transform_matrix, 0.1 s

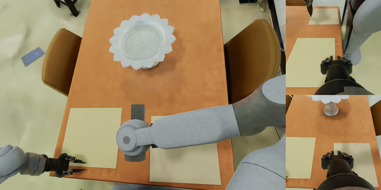R 323 -58 81, 31 1 -95, 4 -100 0, 20. L 142 233 23, 2 -50 -87, -100 -4 0, 24. Camera 159 -186 849, 36 20 -91, 8 -98 -18
right matrix: 0.949 0.038 0.314 0.323 0.035 -0.999 0.014 -0.058 0.314 -0.003 -0.949 0.081; gripper: 0.020
left matrix: 0.034 -0.999 0.017 0.142 -0.868 -0.038 -0.495 0.233 0.496 0.002 -0.868 0.023; gripper: 0.024

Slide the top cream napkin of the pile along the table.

right matrix: 0.948 0.039 0.315 0.323 0.036 -0.999 0.014 -0.058 0.315 -0.002 -0.949 0.081
left matrix: 0.031 -0.999 0.020 0.143 -0.868 -0.037 -0.495 0.233 0.495 -0.002 -0.869 0.017
